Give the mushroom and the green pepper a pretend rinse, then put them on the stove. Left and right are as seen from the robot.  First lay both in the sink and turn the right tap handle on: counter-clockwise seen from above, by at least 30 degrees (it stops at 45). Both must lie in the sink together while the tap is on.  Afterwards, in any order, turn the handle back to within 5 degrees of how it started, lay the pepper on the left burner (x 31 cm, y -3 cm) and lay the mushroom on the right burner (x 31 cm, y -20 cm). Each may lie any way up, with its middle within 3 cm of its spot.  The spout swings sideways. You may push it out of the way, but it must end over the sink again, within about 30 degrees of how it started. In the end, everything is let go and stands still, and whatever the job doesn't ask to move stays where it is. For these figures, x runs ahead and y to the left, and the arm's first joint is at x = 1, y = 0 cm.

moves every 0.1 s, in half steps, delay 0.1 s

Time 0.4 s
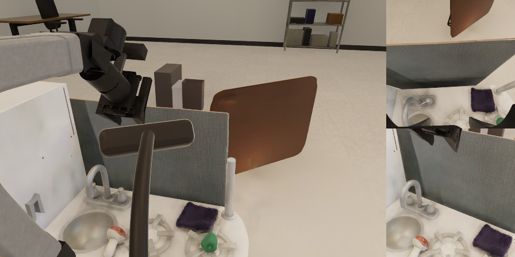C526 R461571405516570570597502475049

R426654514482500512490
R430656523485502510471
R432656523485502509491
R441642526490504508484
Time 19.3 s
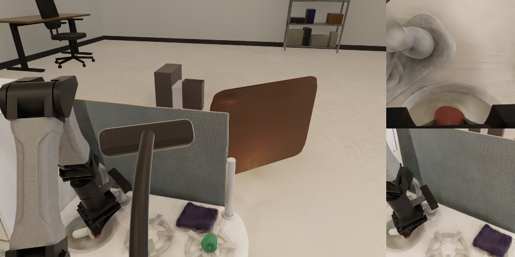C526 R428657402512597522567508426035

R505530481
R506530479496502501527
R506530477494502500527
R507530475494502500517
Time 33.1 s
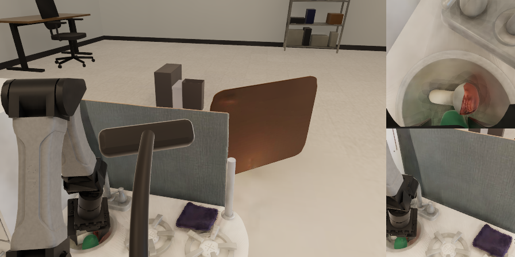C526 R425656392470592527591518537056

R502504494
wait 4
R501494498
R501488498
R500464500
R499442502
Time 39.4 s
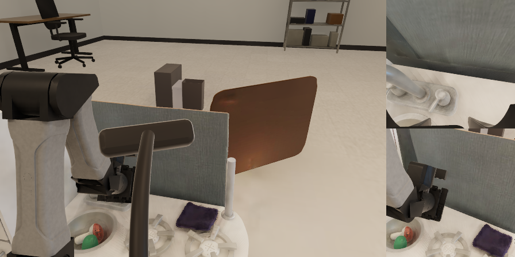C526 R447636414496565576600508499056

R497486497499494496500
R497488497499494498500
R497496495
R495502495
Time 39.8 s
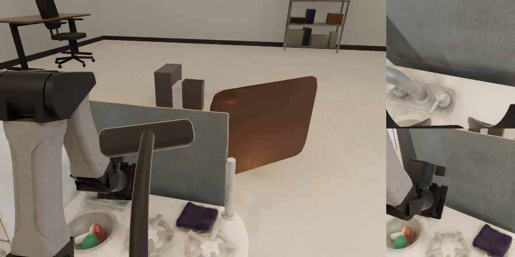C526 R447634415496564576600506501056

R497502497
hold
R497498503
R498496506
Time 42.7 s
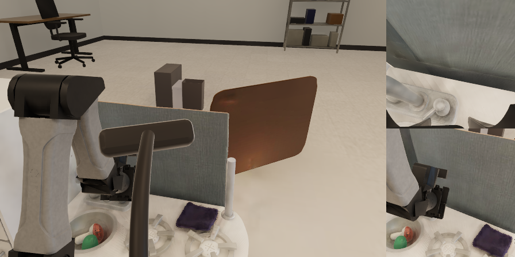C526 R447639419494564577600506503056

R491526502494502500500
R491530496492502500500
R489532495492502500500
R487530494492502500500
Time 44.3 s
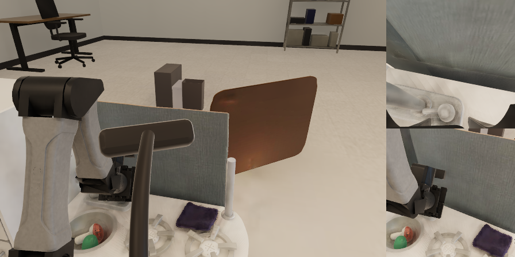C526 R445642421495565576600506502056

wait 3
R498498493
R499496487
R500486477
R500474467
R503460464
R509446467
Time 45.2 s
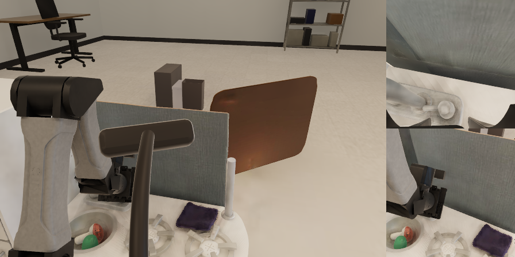C526 R445641419495565576600506501056

R510452478
R509470475
R508492471494498500500
R506502470492498500500
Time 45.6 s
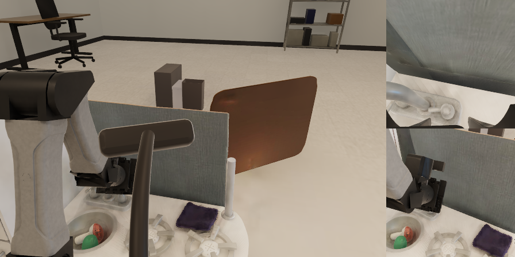C526 R445633420495562578600506501056

R503502474494496500500
R502498476
R502496478
R501494480
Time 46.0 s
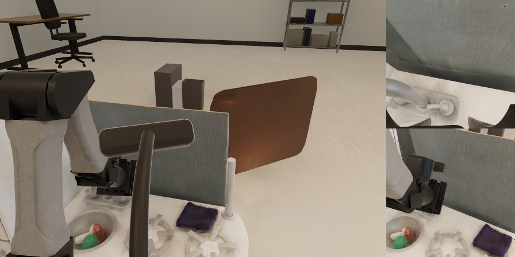C526 R445634418496564576600506501056

R502496484
R500496492
R499500496
hold
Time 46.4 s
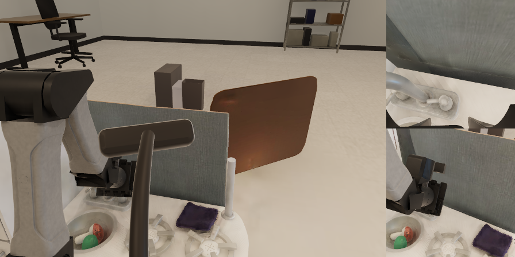C526 R446633416495565576600506502056

hold
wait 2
R501498513
R500498523
R501496550
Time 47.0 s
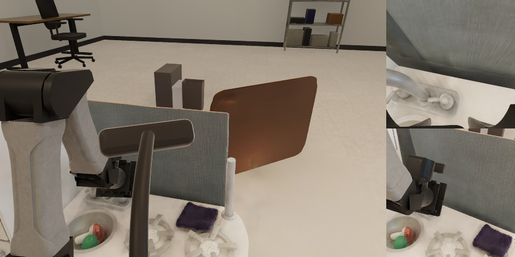C526 R446634416494565575600506503056

R502494577
R501502591
R499518581
R498544547494502500500
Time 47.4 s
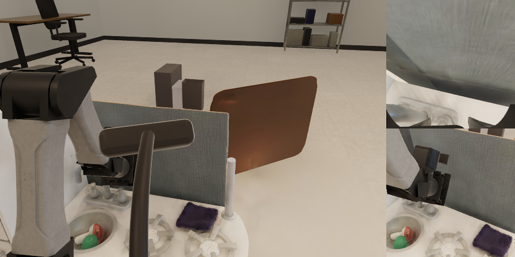C526 R447630427494562578600506503056

R498560524491502502500
R495562505491504502500
R495550503
R497526505
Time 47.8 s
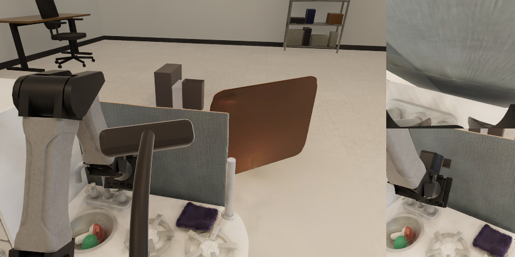C526 R447638429494567574600506503056

R496516499506502500500
R497516489
R497516481
R496516474
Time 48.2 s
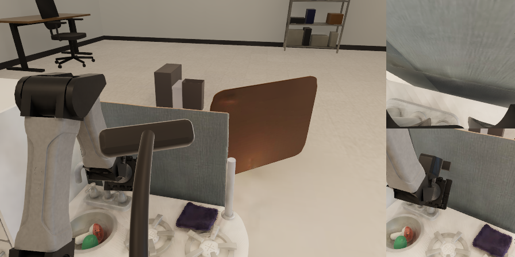C526 R447638428494565576600506503056

R496518468
R495512464
R496504462
R497490464
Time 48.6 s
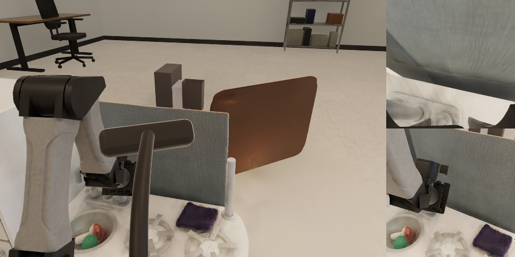C526 R446639425494564577600507503056

R500482463
R502484468
R503488474
R503494480
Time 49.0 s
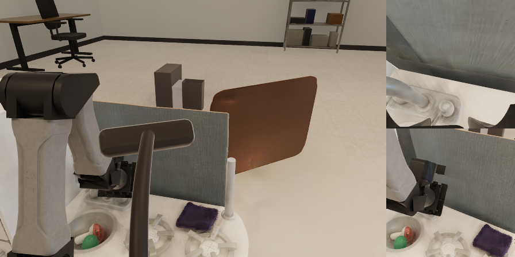C526 R445636419493564576600507503056

R505496481
R506496485
R507496487
R507496487
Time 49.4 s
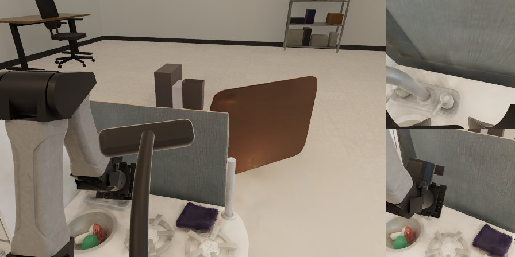C526 R445635416493565576600507503056

R505498489
R503498495
hold
hold
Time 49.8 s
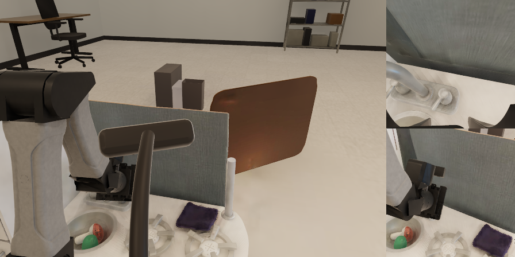C526 R446635414494565576600506502056

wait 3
R501506502
R501512502
R503528505
R502544507
R503546511
R501536519
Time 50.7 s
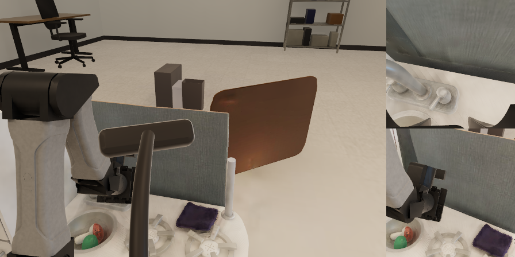C526 R447638413494566575600507502056

R503514534506500500500
R504502547509500498500
R503496550511500499500
R500498546509500498500
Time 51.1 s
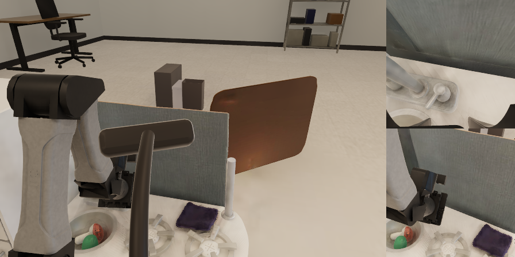C526 R447641415494567574600507502056

R496504532
R493508527
R491506525
R489506526
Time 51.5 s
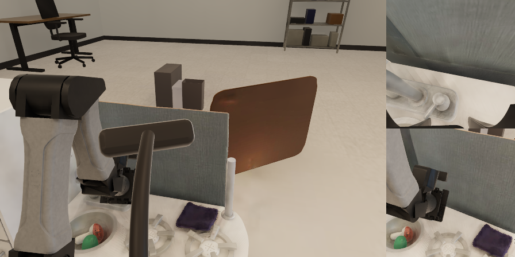C526 R447641417494566575600507502056

R488506524
R488508524
R490508520
R490510520
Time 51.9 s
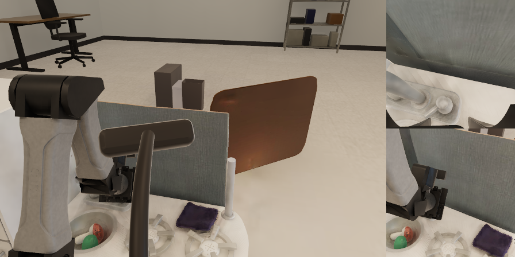C526 R446640418493565575600506504056

R493510519
R495510517
R498510516
R498510516
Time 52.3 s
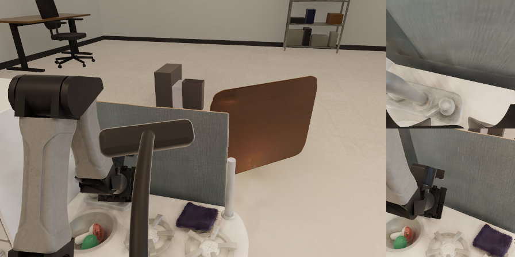C526 R445640419493565575600506504056

R498510516
R498506514
R501500511
R502496509
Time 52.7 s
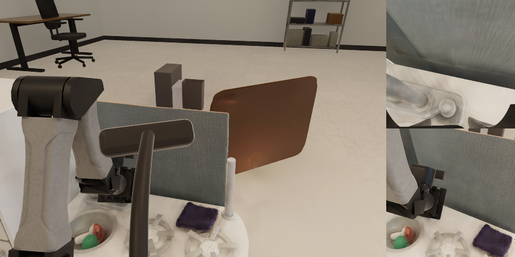C526 R444642420494566575600506503056

R502496509
R502496507
R501496504
hold
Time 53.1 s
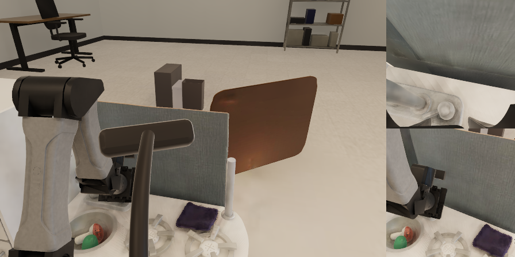C526 R445642421495565576600506502056

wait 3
R498500499
R496500499
R494500500
R491500502
R491500502
R491500502
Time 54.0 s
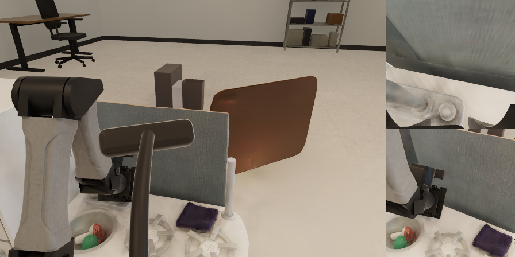C526 R444642421494565576600506502056

R496500501
hold
hold
hold
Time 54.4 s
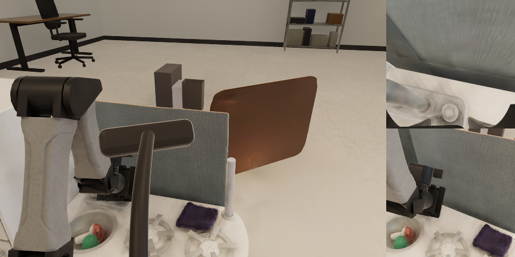C526 R443641421494565576600506502056

hold
R499500502
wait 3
R501504498
R501504498
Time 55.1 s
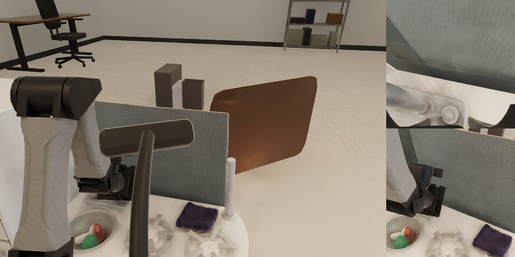C526 R443641422495564576600506502056

R501504498
R501504496
R499506496
R499506496
R499506496
R501504496
R501502496
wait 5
R500500492
R499498487
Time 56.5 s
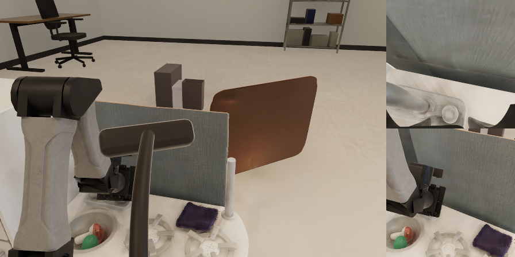C526 R443641422495565576600506502056

R492492467494498500500
R487486447490494499500
R471482416476486498500
R456478401466478495500
R441486385455468490506
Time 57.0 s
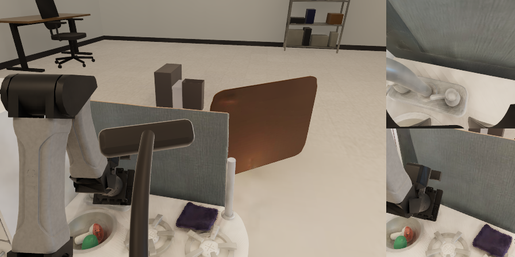C526 R441640414493570571600506503056

R438504366444462485506
R442526350437462481507
R449534348436464477500
R469524382450472478500
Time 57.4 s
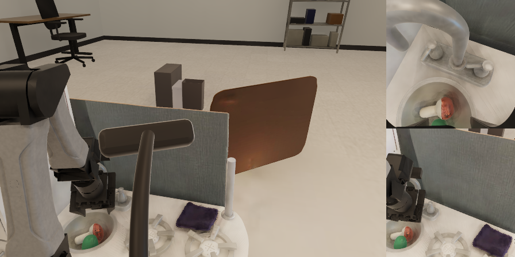C526 R431639401486583554598505518063

R484510419467478483500
R501496465487488488500
R504488493498492493500
R502484507503494495500
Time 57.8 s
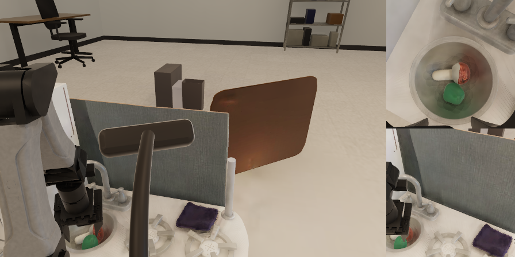C526 R427644383488595530596503528065

R500484515507494498500
R498484516509494498500
R498484516509494498500
R498484516509496498500
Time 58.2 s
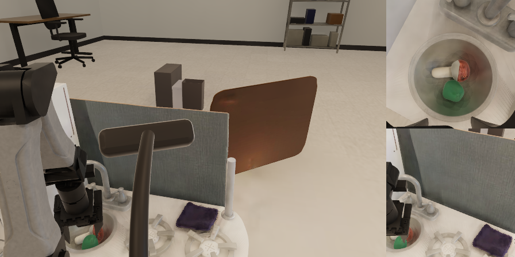C526 R427644383489595529596502529065

R499488512506498500500
R500494508
hold
hold
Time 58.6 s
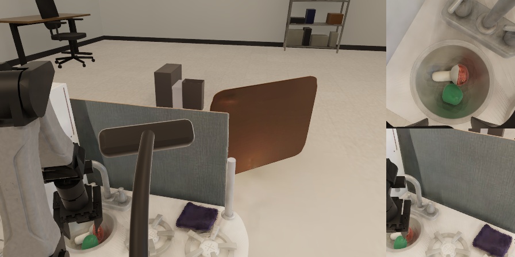C526 R427642385489594532595501531065

hold
R500506506498500501500
R499512512494498500500
R497530526487496501500
R497550528480494499500
R498566514477494500500
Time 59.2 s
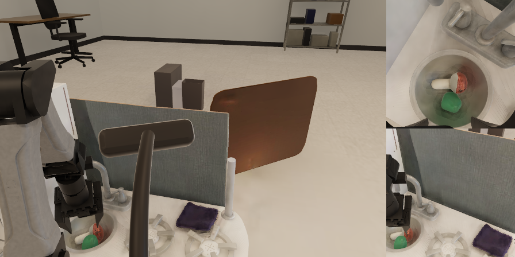C526 R426641389489594533595500532065

R502568501477494500500
R504564485483496502500
R503562480486498505500
R500552477492500506500
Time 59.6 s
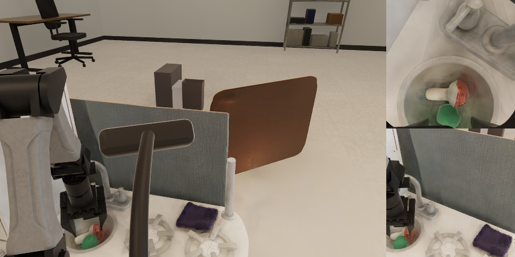C526 R426650393491597524594500535065

R500548484496500507500
R498542485498500506500
R500542477497500505500
R501538471495500505500
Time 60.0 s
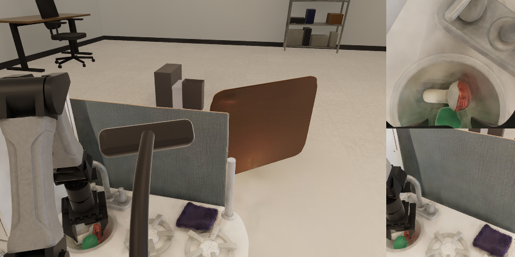C526 R427654393491597524594500535065

R501536471495500505500
R501530473494500507500
R500526477494500507500
R500524475494500507494
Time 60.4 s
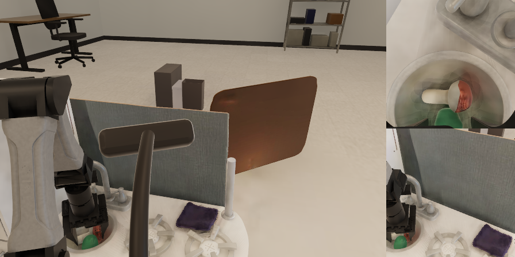C526 R427656392491597524593500535065

R500524475495502505494
R500524475495502505488
R500522477493502504488
R499512487495502503488
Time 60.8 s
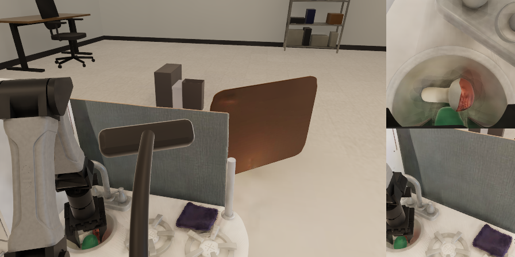C526 R427658390490597523593502535048

R497506495497500503488
R499502496499500502494
R499502496499500502490
R499502496500500500491
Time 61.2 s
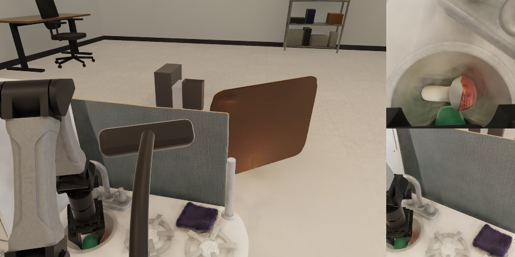C526 R427659390488597522594503535040

R499502496498500499494
R499502496498500499504
R499498496
R501494496
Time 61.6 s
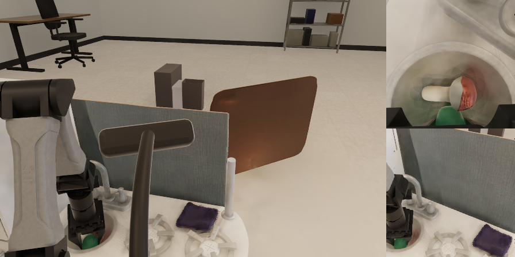C526 R427659390488597522594504535040

R499476498
R499460498
R498432501
R499406504
R497394512
R496394514
